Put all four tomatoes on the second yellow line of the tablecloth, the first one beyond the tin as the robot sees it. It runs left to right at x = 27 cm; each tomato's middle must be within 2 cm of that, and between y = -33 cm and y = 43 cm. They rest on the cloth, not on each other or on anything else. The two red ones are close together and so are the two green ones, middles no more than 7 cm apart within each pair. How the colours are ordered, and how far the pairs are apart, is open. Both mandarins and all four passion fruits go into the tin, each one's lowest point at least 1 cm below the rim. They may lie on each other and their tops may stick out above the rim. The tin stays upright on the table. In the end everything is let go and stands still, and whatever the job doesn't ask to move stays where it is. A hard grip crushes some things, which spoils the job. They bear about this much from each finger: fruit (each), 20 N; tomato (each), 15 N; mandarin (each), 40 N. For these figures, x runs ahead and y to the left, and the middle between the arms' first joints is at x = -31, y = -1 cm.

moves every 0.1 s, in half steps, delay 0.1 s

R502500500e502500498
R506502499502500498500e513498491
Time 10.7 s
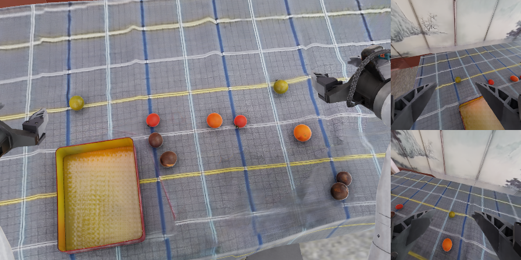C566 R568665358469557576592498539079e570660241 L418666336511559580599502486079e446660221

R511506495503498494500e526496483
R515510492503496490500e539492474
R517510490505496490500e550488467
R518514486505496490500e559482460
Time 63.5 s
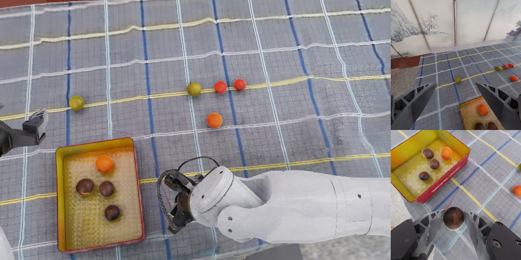C566 R489705300467591526561499579040e588636280 L418666336511559580599502486079e446660221

R351496482
R351496484e355516517
R353500486e356502511
R356500489
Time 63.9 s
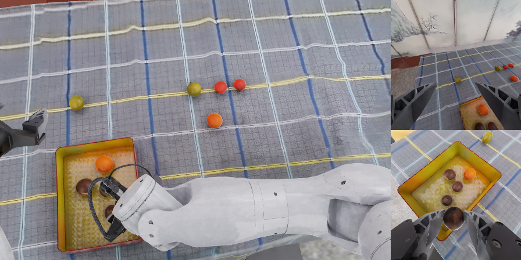C566 R460705297467591525561500579040e560643283 L418666336511559580599502486079e446660221

R386534490
R412564493
R460576498
R482564496
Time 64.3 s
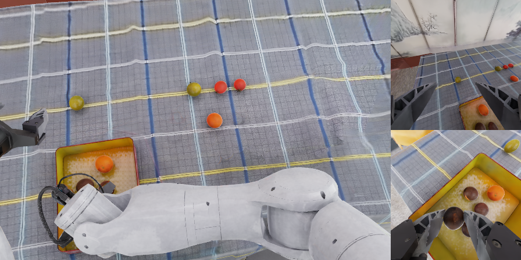C566 R439713295466590526560500580040e539643281 L418666336511559580599502486079e446660221

R498544500
R498526500
R498510500
hold
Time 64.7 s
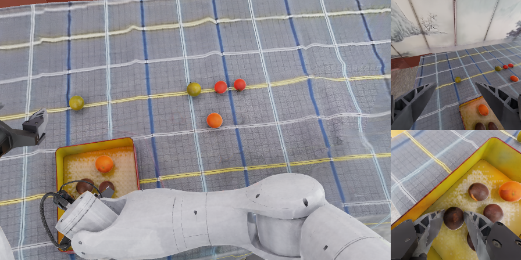C566 R438721295466591526561500580040e535643279 L418666336511559580599502486079e446660221

hold
hold
R500480500500500500520
R500462500500500500520
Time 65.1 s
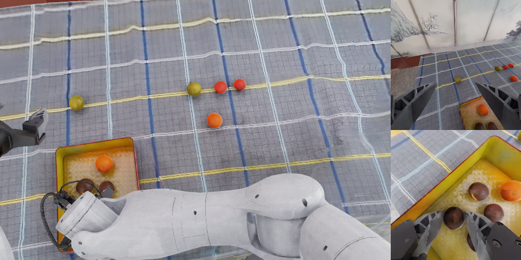C566 R438721295467591526561500580043e536643279 L418666336511559580599502486079e446660221

R506418505500500502514
R513386509
R528370519502504504500
R546374525502506504500
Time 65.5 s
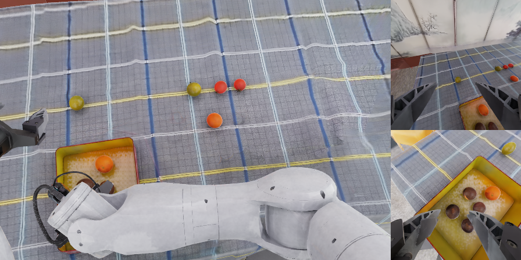C566 R441705295468591526561499579060e540642282 L418666336511559580599502486079e446660221

R575396536503508506500e577474547
R594414544505510507500e597464551
R619446555508512503500
R623466554506512505500
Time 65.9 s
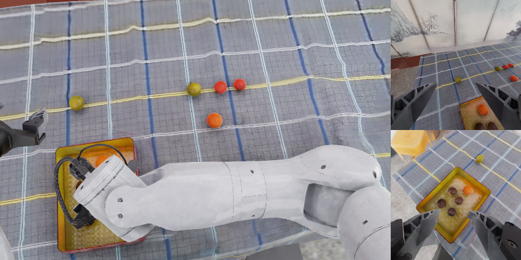C566 R457687301467590529566500575060e556638289 L418666336511559580599502486079e446660221

R629486552504514504500e632464508
R629494550504516504500e631458496
R633494553506516503500
R631496550506518503500
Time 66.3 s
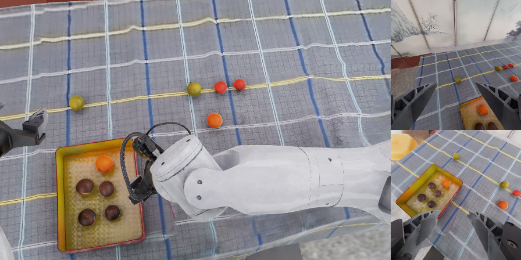C566 R482684311467588534573501568060e581631289 L418666336511559580599502486079e446660221

R631498550506518503500
R632498548504518502500
R634498549504518502500
R634496549506518503500
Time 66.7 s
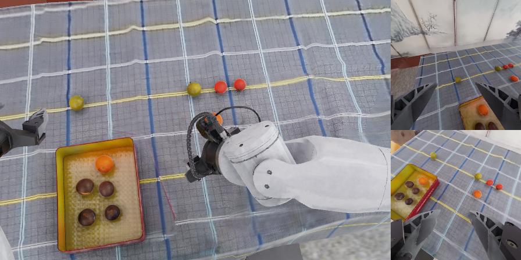C566 R508684321469586541581501559060e603622279 L418666336511559580599502486079e446660221

R636498549506518501500
R636498549504516500500
R636498549504516500500e556442432
R639498553506518499500e543444436
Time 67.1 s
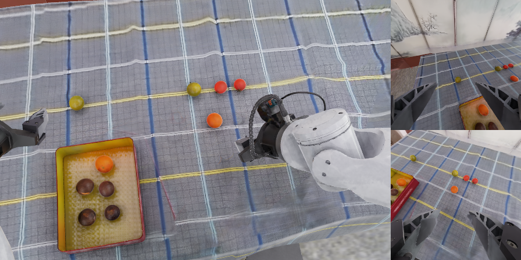C566 R533683330472584546586501550060e619609267 L418666336511559580599502486079e446660221

R638502549504516498500
R638502549504514498500
R624498546504512498500
R608498540502510498500
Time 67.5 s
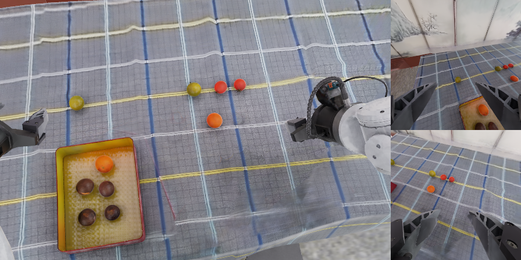C566 R559684340476582551591500542060e625599257 L418666336511559580599502486079e446660221

R573498528502506500500
R550498520
R523498509
R512498505
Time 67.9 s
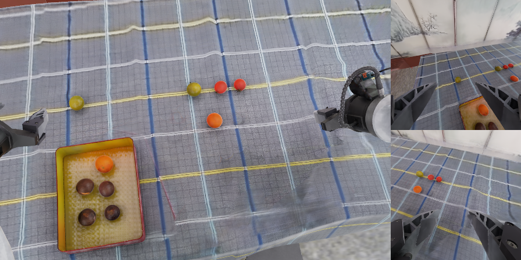C566 R572684345477582553592500539060e627595253 L418666336511559580599502486079e446660221

hold
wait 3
L507502509500504500500e496500504
L529508529502512500500e485498512
L560514557504522498500e471494523
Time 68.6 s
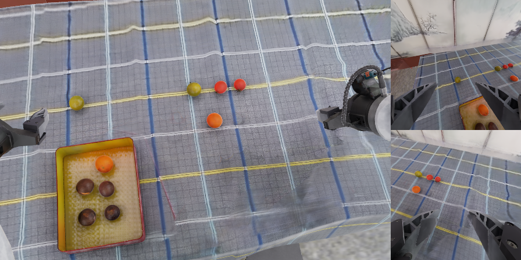C566 R573684345478582553592500539060e627595253 L419666337512559580599502484079e445660222

L584528576504532496500e458490534
L598542583502536498500e445484544
L598562577498536498500e438478550
L589580566494532499500e434470551
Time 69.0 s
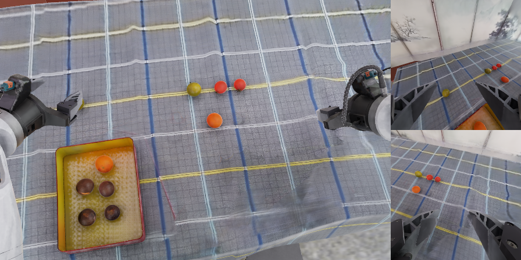C566 R573684345478582553592500539060e627595253 L436672352530556577593500463079e436658229

L559602551488524501500e432464549
L523614533486514502500e433460547
L478622518483502506500e437456540
L439620505483494510500e442456534
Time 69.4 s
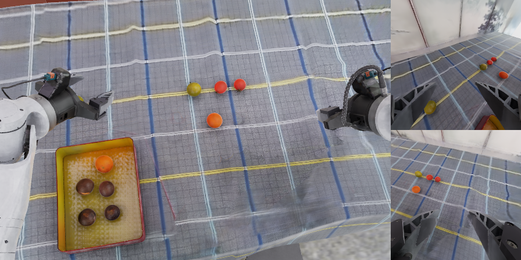C566 R573684345478582553592500539060e627595253 L445691362541560569587497451079e423651237

L410606496483488512500e451456529
L396586491487484513500e459462522
L407562490491486511500e470470515
L437538491493490507500e483482508
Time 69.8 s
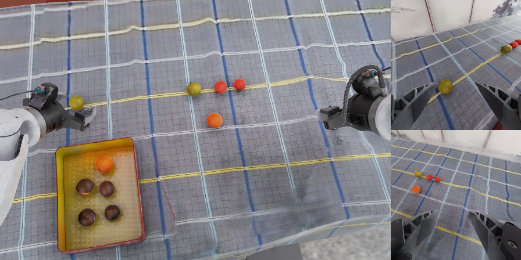C566 R573683345478582553592500539060e627595253 L428710361531569566591498459079e414643242

L472514497498496504500e493492505
L496502500
hold
hold
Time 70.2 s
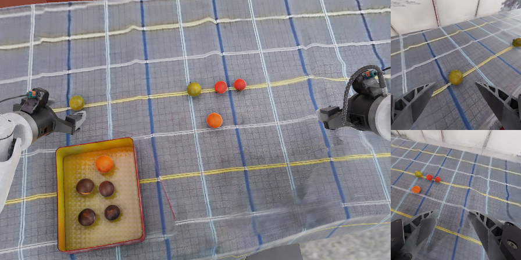C566 R573683345478582553592500539060e627595253 L422714361527571565592500462079e412641243

hold
L502504504500500500492
L503510510500500500492
L510524523500500500484
L514534534500500500484
L513532532498500500484
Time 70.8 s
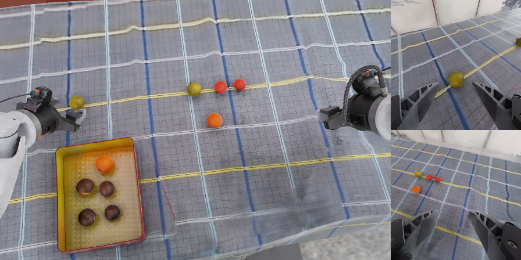C566 R573683345478582553592500539060e627595253 L424717364527570566592500462063e414642247

L507526525498500500489
L502516516500500500494
L503510510
L502504504
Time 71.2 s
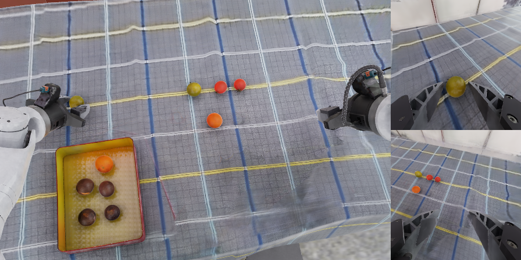C566 R573683345478582553592500539060e627595253 L425722368527571565592500462049e419642254

hold
hold
hold
L502500500500500500495
L502500500500500500495
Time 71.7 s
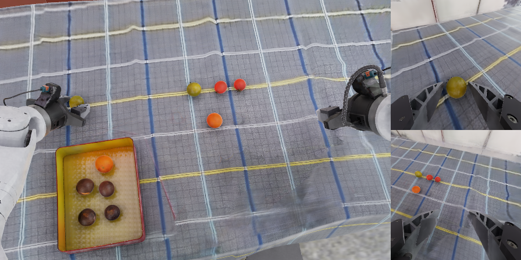C566 R573683345478582553592500539060e627595253 L425722368527571565592500462048e420642254

L502500500500500500495
L500500500500500500495
L500500500500500500495
L500500500500500500495
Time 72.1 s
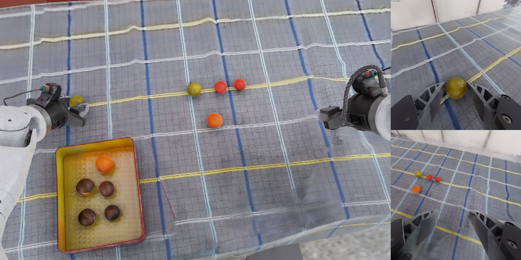C566 R573683345478582553592500539060e627595253 L425722368527571565592500462041e420642254

L500500500500500500495
L500500500500500500495
L500500500500500500495
L500500500500500500495
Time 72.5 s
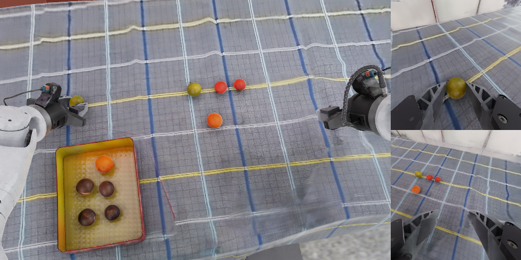C566 R573683345478582553592500539060e627595253 L425722368527571565592500462036e420642254

L500500500500500500495
L500500500500500500495
L500500500500500500495
L500500500500500500507
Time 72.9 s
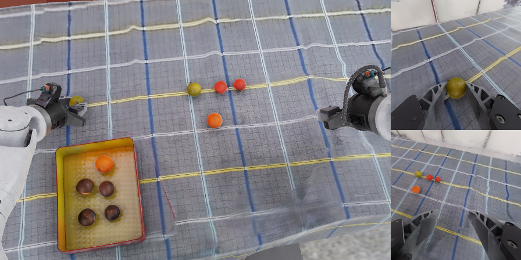C566 R573683345478582553592500539060e627595253 L426722368527571565592500462033e420642254

L502492500
L506484501
L536470506502502500500
L565464509504504498500
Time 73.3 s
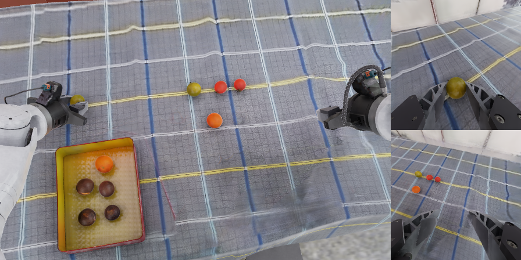C566 R573683345478582553592500539060e627595253 L427720368527571565592500462033e419642254

L607468514509512495500
L627478516511516495500
L637490515511520495500
L637496515511522493500
